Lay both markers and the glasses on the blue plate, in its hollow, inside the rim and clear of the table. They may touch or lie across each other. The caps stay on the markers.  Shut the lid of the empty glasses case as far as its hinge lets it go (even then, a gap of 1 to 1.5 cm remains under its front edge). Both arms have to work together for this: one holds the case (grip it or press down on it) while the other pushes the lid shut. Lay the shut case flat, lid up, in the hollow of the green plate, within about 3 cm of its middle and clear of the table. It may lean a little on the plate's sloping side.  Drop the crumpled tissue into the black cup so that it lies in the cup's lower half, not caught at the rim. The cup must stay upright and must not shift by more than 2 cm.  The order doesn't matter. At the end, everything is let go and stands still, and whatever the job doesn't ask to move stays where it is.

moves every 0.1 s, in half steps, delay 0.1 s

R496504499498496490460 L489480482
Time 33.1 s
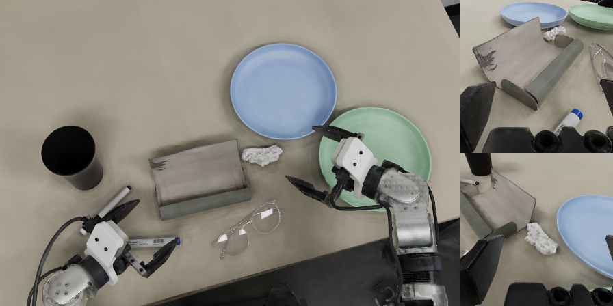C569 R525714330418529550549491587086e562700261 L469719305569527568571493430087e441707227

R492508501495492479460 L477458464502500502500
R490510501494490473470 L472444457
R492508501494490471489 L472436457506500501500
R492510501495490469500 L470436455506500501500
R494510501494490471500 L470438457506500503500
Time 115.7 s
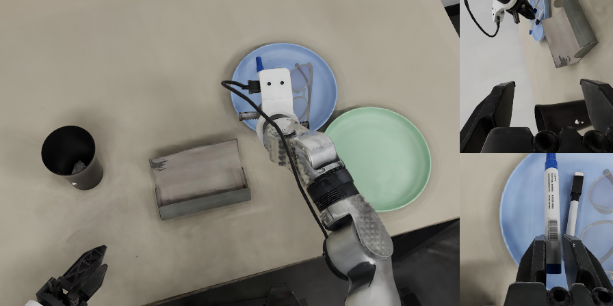C569 R513723355492573568599500512013e539681286 L454699286554532578482595474054e430688208

R501506510506500499490
R503506509507500497490
R501504510508500499490
R502504510506500499490
R502498510506502499490
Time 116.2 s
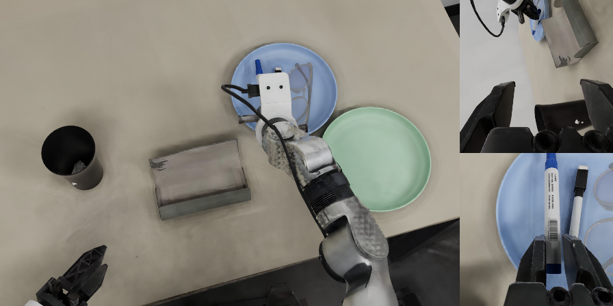C569 R513727355491572568599501512013e538683286 L454699286554532578482595474054e430688208

R503494509507500497490
R501486510509500497490
R499486510507500497490
R501486510506500499490
R502486510507500497490
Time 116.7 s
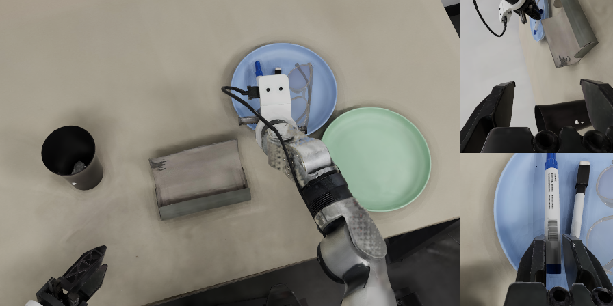C569 R513728355492573568599501511013e537683286 L454699286554532578482595474054e430688208

R500482512508500499490
R502484512509500497490
R501484510509500497490
R501484510509500497490
R501484510506500499490
R502486510506500499490
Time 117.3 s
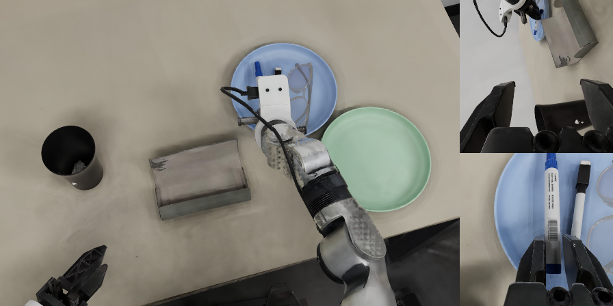C569 R512728355492572568599500512013e537683286 L454699286554532578482595474054e430688208

R502486510506500499490
R501484510506500499490
R501484510506500499490
R501484510506500499490
R502484510506500499490
R501484510506500499490
R501484510506500499490
R502484510507500497490
R502484510507500497490
R502484510506500499490
R500482512508500499490
R500482512508500499490
R500482512508500499490
R501482510508500499490
R501484510506500499514
R502484510506500499513
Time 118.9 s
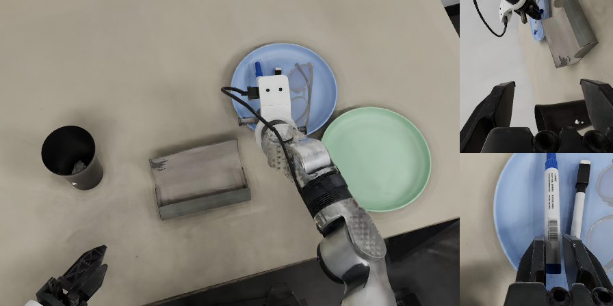C569 R513728355491572568599501512014e537683286 L454699286554532578482595474054e430688208

R504486511507500497510
R501484510506500499500
R501484510506500499500
R501484510506500499500
R499444504507494497500
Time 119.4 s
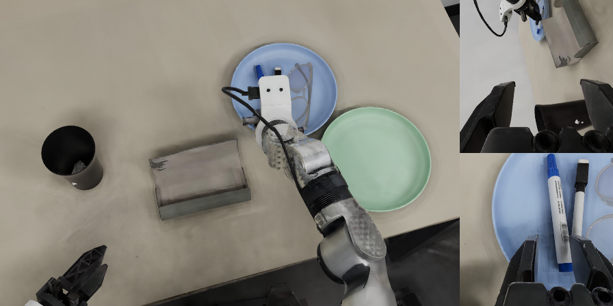C569 R513728355492573568599500511024e538683286 L454699286554532578482595474054e430688208

R498404498507488497500
R489414482504474499500
R480446473502462500500
R480476471500454498500
R484494469498454498500
